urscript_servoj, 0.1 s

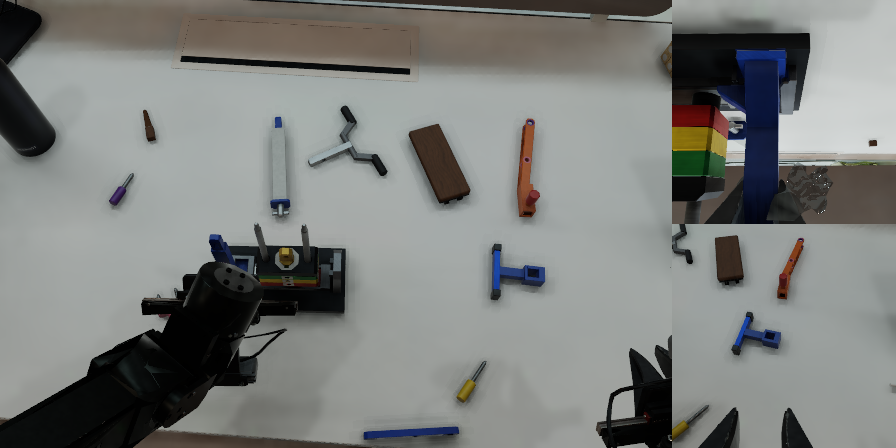R joints -4 45 42 -31 -11 -9, 283 -289 210, 80 14 -58, 17 -99 0, 23. L joints -33 95 54 -7 -24 155, 391 138 81, 71 2 -71, -3 100 0, 16. Camera 149 0 765, 42 2 -91, 5 -100 0
servoj([-0.0757, 0.7795, 0.7279, -0.5432, -0.2005, -0.1507]) # right
rq_move(190) # right
servoj([-0.5739, 1.6665, 0.9346, -0.1239, -0.4250, 2.6969]) # left
rq_move(210) # left

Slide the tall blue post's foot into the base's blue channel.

rq_move(193) # right
servoj([-0.5622, 1.6865, 0.9546, -0.1168, -0.4187, 2.7092]) # left
rq_move(255) # left
